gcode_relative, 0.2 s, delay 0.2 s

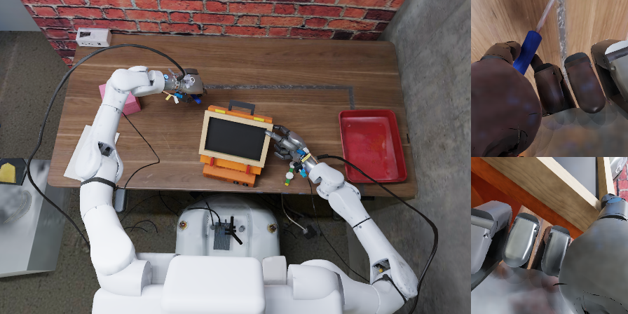R 503 -145 187, 33 94 11, -58 11 81, 65, tips -27 -119 250, -26 -198 252, -3 -137 150, 18 -140 143, 34 -152 127. L 663 135 135, 16 8 -98, 63 -78 4, 14, tips -42 154 234, -42 177 235, -19 146 142, 0 150 132, 19 159 122. Camera 29 -29 1306, 32 0 -95, 3 -100 1

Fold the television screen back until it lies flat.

T1 G91 G1 X8.4 Y-1.7 Z-11.5 A1.3 B5.2 C0.4 S66.4
T2 G91 G1 X13.5 Y6.9 Z-24.5 A3.5 B-4.1 C-1.1 S0.0
